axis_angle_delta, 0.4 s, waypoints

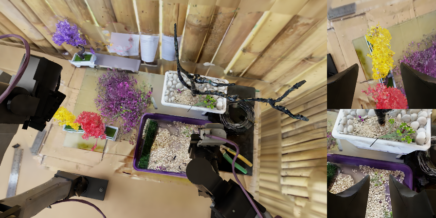R 257 -91 191, 90 17 -39, 19 -98 0, 29. L 231 373 254, 17 62 -77, 96 -27 0, 65. Camera 150 1 763, 28 6 -96, 18 -98 -1

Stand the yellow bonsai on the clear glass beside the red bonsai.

done
